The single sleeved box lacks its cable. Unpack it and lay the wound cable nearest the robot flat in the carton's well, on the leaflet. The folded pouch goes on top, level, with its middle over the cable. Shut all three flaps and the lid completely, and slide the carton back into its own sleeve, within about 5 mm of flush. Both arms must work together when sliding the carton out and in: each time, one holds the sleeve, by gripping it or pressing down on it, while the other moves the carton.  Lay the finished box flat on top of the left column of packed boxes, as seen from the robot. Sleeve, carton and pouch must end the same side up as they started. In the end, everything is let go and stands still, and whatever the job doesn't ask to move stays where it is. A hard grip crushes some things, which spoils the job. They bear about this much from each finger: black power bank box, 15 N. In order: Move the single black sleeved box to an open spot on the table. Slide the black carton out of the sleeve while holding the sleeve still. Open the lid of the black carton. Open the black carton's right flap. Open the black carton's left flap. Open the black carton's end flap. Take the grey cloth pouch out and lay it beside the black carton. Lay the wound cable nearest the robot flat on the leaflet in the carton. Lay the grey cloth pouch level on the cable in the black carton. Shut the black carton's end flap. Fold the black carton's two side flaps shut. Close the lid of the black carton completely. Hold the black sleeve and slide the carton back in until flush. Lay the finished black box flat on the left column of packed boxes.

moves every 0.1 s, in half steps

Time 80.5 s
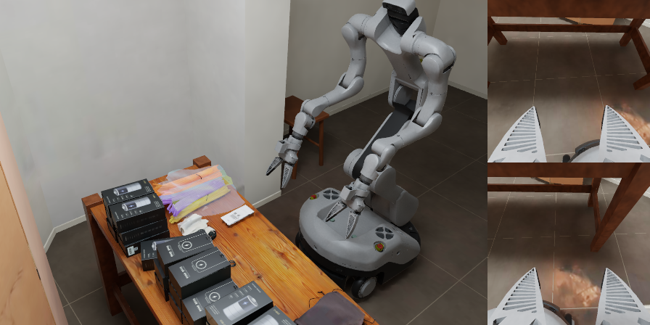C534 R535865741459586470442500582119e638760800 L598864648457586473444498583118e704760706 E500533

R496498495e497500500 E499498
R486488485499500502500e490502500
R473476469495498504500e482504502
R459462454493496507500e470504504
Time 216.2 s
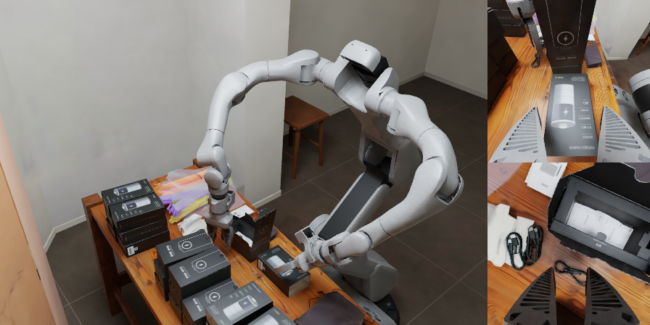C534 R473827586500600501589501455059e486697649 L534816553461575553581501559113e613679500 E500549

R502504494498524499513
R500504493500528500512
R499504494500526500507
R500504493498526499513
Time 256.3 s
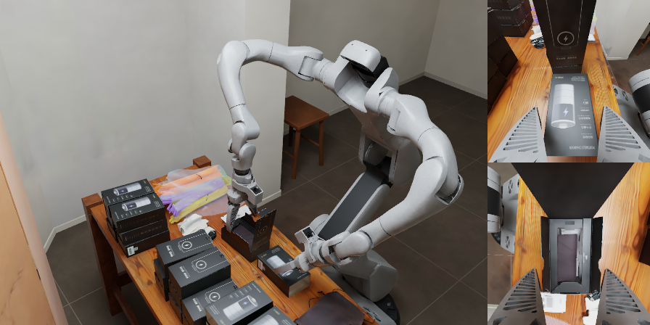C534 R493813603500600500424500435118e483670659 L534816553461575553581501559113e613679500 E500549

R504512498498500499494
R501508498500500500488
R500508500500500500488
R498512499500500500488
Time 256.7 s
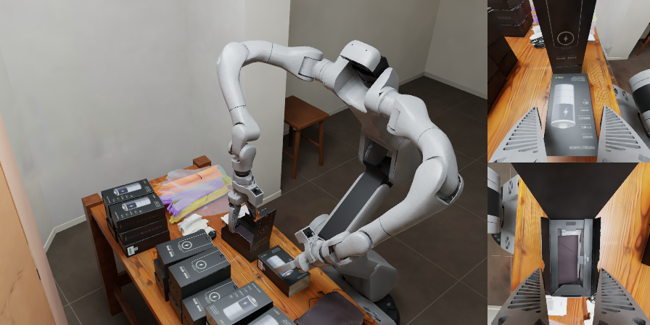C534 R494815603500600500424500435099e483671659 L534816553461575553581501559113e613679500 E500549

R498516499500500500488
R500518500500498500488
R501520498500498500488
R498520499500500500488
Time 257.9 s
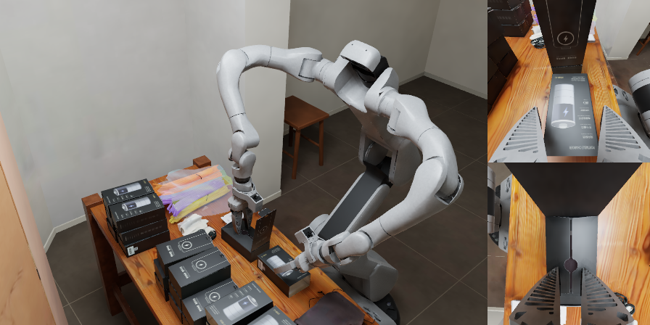C534 R494821602500600500424500435036e483676657 L534816553461575553581501559113e613679500 E500549

R498508499498500499491
R499508502
R501508503
R500494500500500500494
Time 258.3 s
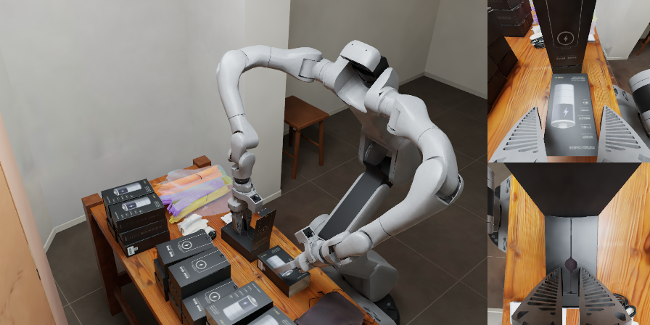C534 R494822602501600500424500435028e482677657 L534816553461575553581501559113e613679500 E500549

R501480498500498500494
R501476498500500500494
R499486497
R499496497
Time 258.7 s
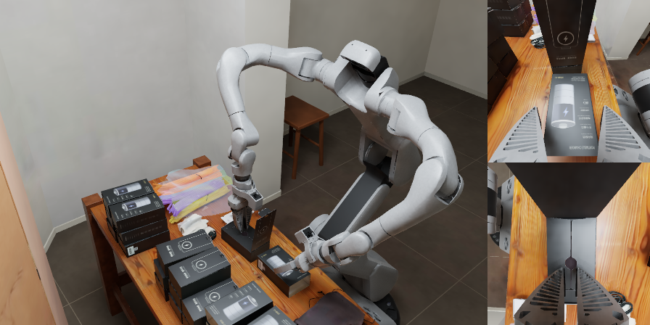C534 R494819602501600500424500435020e483674658 L534816553461575553581501559113e613679500 E500549

hold
hold
R501472488e501482498
R505406465e507440497
R513334449e516394498
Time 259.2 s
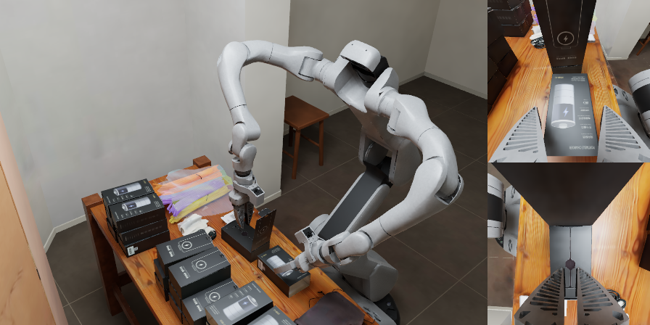C534 R496807598502600500424502435020e484668657 L534816553461575553581501559113e613679500 E500549

R523298452e527368506
R526312472e534376514
R518370491e529412515
R504440498e515458510
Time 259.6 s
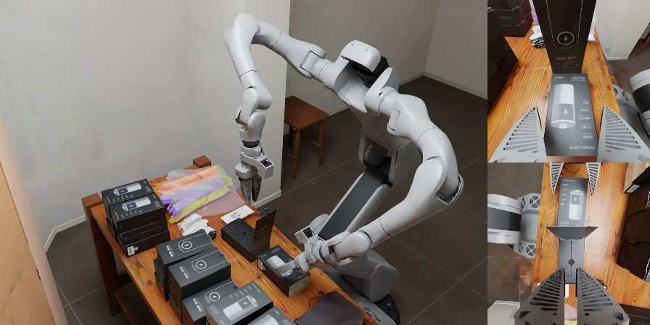C534 R502777594501600500424501435020e489648659 L534816553461575553581501559113e613679500 E500549

R497484498
hold
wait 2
R508498491500500500494
R515498481499500502494
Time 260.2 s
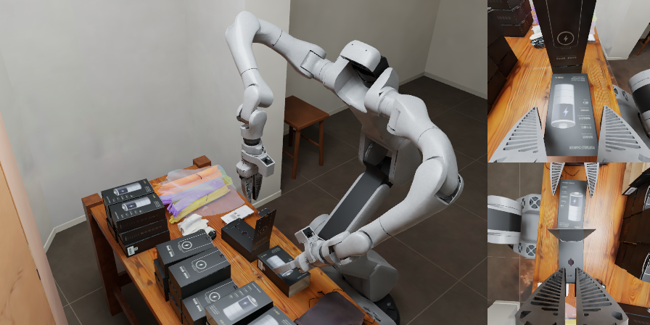C534 R503775592501600499424500435015e489647658 L534816553461575553581501559113e613679500 E500549

R517500478499498502493
R518502481
R519502479
R519504479
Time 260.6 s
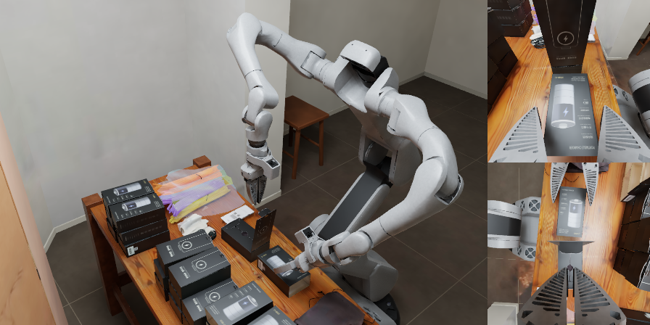C534 R506775588500600499424499435009e490647653 L534816553461575553581501559113e613679500 E500549

R519504479
R513504487
R513502485503500499495
R516502480503500499495
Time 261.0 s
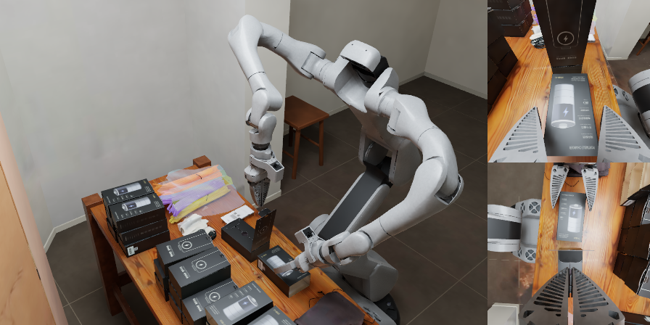C534 R509774584500600500424500435002e491647648 L534816553461575553581501559113e613679500 E500549

R521502480500500500496
R521502480
R519502479
R519504479
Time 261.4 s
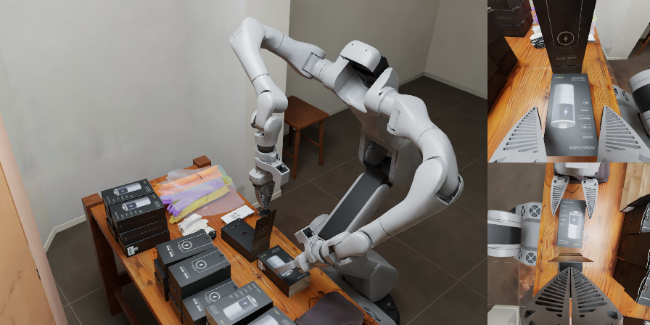C534 R514774579500600499424500435000e493648643 L534816553461575553581501559113e613679500 E500549

R519504479500500500504
R513502485
R513508485
R517512482
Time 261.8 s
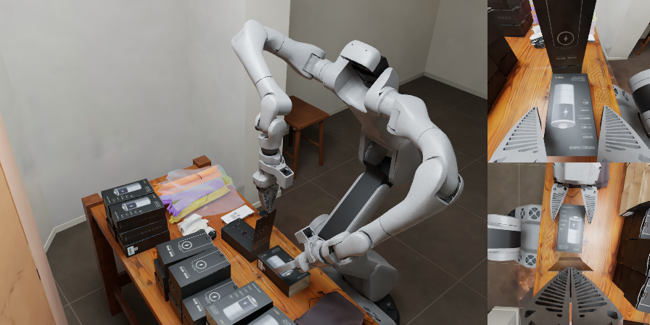C534 R517775576500600499424499435000e494649639 L534816553461575553581501559113e613679500 E500549

R520516482
R516514484
R507520493
R500528500
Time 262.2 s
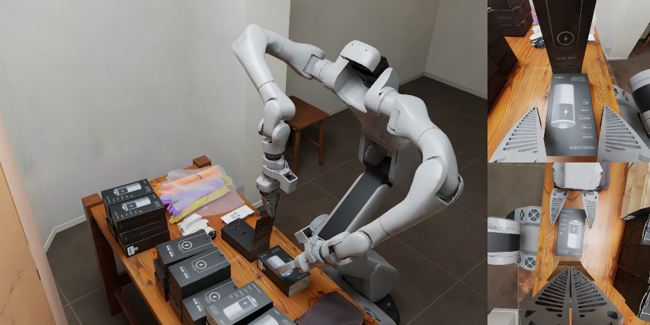C534 R519778573500600499424499435000e495651635 L534816553461575553581501559113e613679500 E500549

R499534504
R498534503
R498532503
R489524509
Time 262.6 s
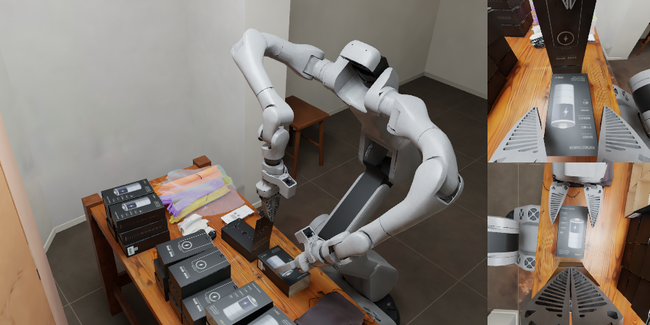C534 R518783574500600499424500435000e494654635 L534816553461575553581501559113e613679500 E500549

R484518516
R481514521
R481514521
R481514521
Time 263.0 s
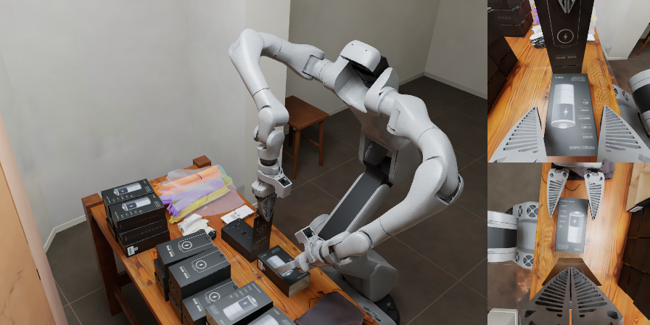C534 R515786578500600499424500435000e492655638 L534816553461575553581501559113e613679500 E500549

R488510514
R488508514
R483512518
R481514521
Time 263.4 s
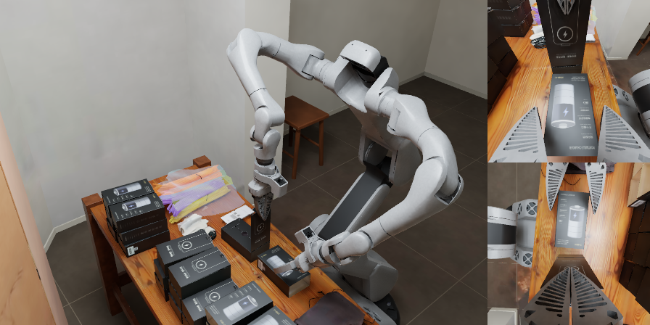C534 R512787581500600499424500435000e490656642 L534816553461575553581501559113e613679500 E500549

R481512521
R483512522
R488508514
R488510511
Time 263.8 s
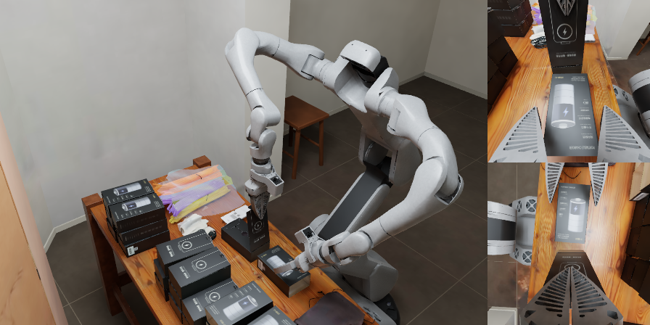C534 R509789585500600499424500435000e489656645 L534816553461575553581501559113e613679500 E500549

R483514515
R482516519
R485518519
R488518518
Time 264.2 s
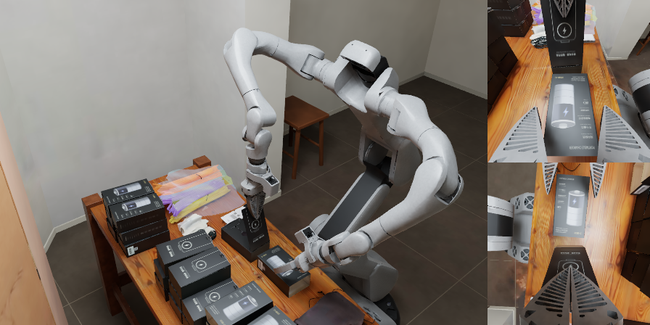C534 R506792588500600499424499435000e487657648 L534816553461575553581501559113e613679500 E500549

R488518521
R487518520
R487518520
R487520520
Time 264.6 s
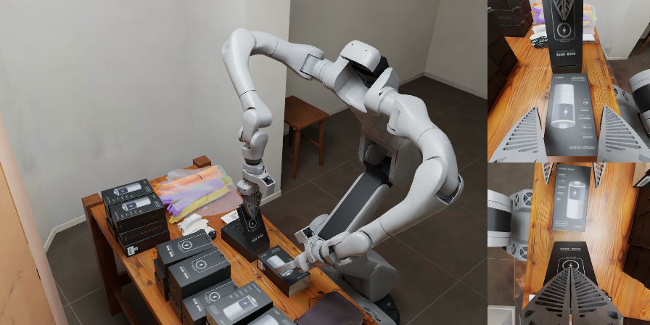C534 R502795592500600499424499435000e486658652 L534816553461575553581501559113e613679500 E500549

R487518520
R489520519 L500502500498500496500
R490524518 L500504500493500493500
R489526517 L498502503490500493500
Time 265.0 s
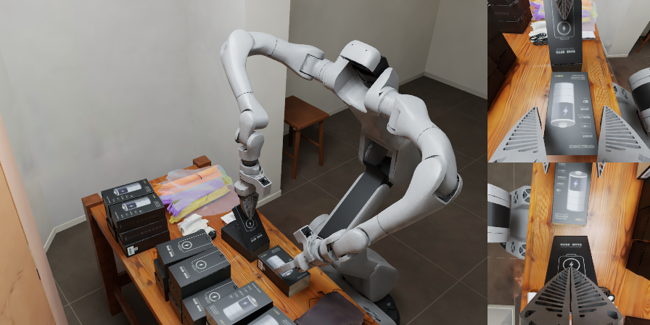C534 R500798595500600499424499435000e485660655 L534817553463578551581500559113e612678500 E500549

R489526517 L498502503488500492500
R491522513 L499502502492500494500
R489522512 L499502502492500494500
R487524513 L502506501491500492500
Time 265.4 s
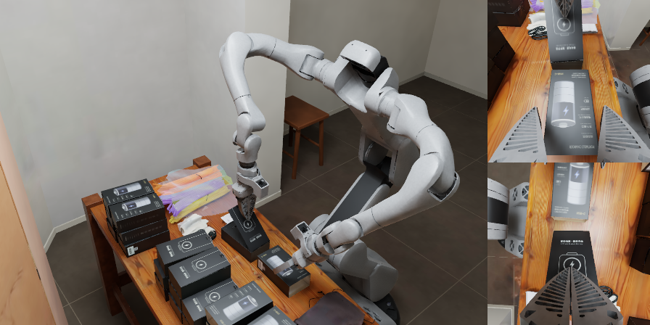C534 R498802598500600499424500435000e484662656 L534817553466582546581500559113e610675500 E500549

R485526514 L501504503490500490500
R487526515 L496502502488500492500
R488520514 L496500502492502494500
R490522510 L499502502490502493500
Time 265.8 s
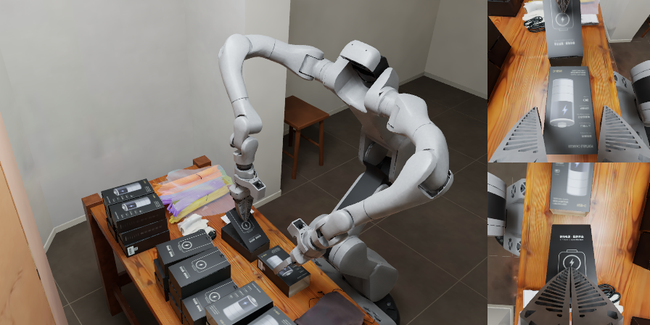C534 R495806601500600499424500435000e484664658 L534818554471587540581500559113e605672501 E500549

R492528509 L498502499488500492500
R493532510 L500500500487500491500
R493532510 L501500498487500491500
R496522507 L500500500492502494500
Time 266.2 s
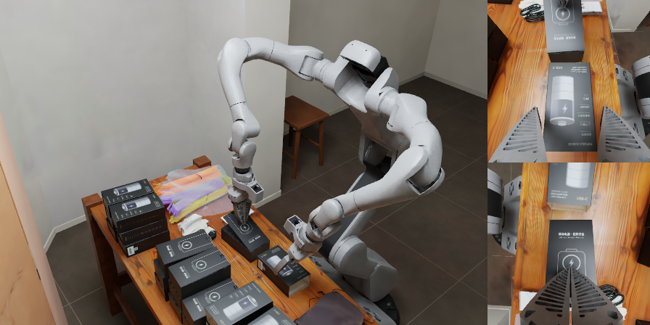C534 R494811602500600499424500435000e483667659 L534819554476591533581500559113e600669503 E500549

R494522508 L500500500493502496500
R493528510 L501500498490500493500
R492530512 L501500498488500492500
R493528510 L500500500488502492500
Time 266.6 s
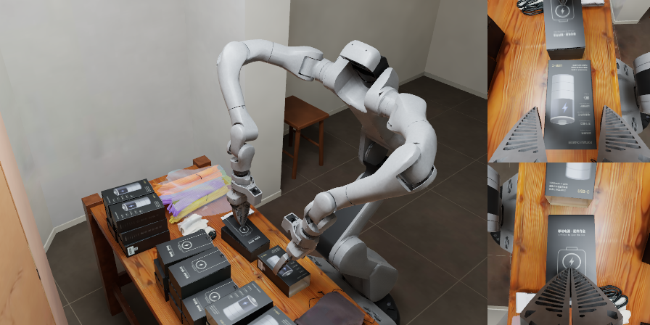C534 R493816604500600499424500435000e483670659 L534819553480594528581500559113e595668504 E500549

R496522507 L500500500492502494500
R498520506 L503502499490502493500
R496520507 L503502499488500492500
R496522507 L504502501487500491500
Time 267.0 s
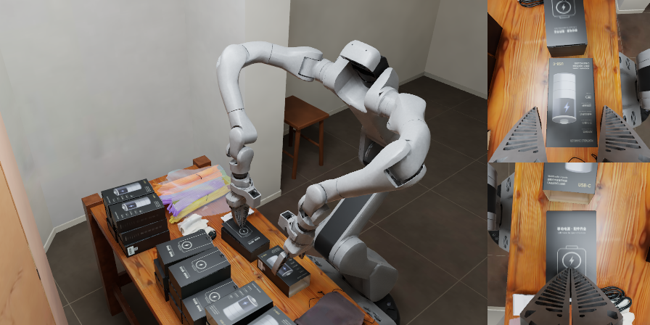C534 R492819605500600499424500435000e483672659 L534819553484596521581500559113e589666507 E500549

R497522505 L507504500488502489500
R498516506 L506504502493502493500
R499510504 L502504497493500496500
R499508502 L502504497492500494500
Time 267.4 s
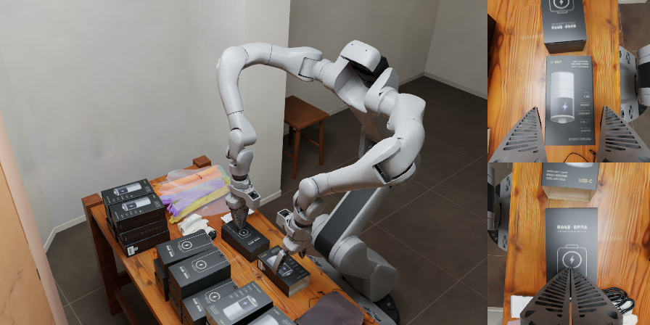C534 R492821605500600499424500435000e482674659 L534819553489598516581500559113e584665510 E500549

R499508502 L502504497490500493500
R499508502 L502504497490500493500
R499508502 L503504495492500494500
R499510502 L503502495492500494500
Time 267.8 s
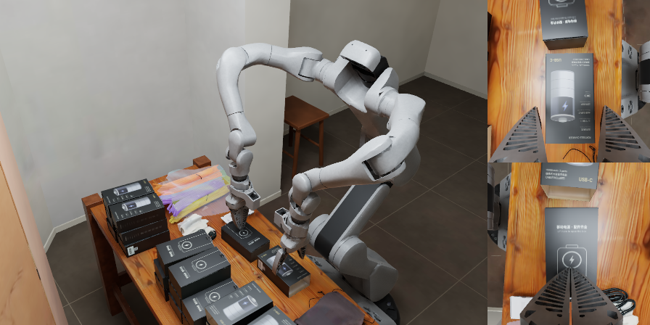C534 R492822605500600499424500435000e482674659 L534819553492599510581500559113e579665513 E500549

R499504502500500500514 L504502493490500493500
R499496502500500500508 L506502492490502493500
R499492502 L508504491491502492500
R499492504 L508502491492500494500
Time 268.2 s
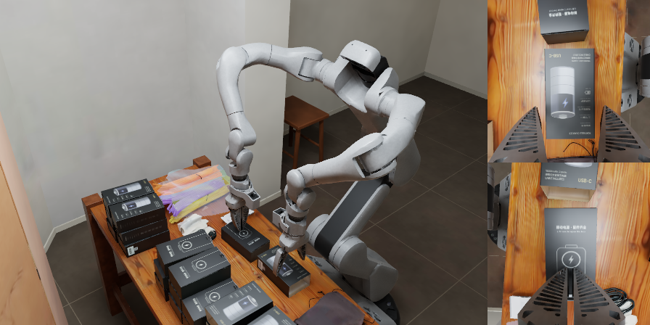C534 R491821605500600499424499435006e482674659 L535819552497600504581500559113e574665516 E500549

R499494504 L507502493493500496500
R499494504 L507502493493500496500
R498494506 L504502493493500496500
R499496504 L503502495
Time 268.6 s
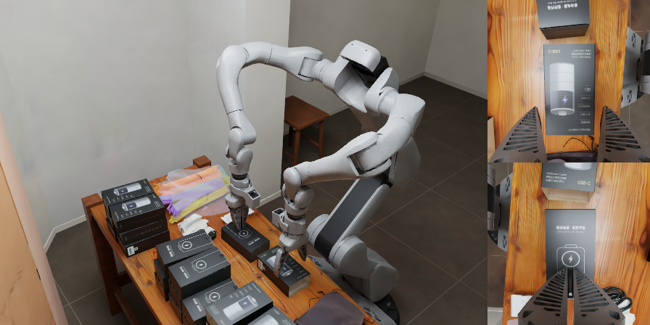C534 R491820605500600499424499435006e483673660 L536820551499600501581500559113e572665518 E500549

R498498506503500499526
R499500509503500499526
R496500507500500500514
R494500508500500500530
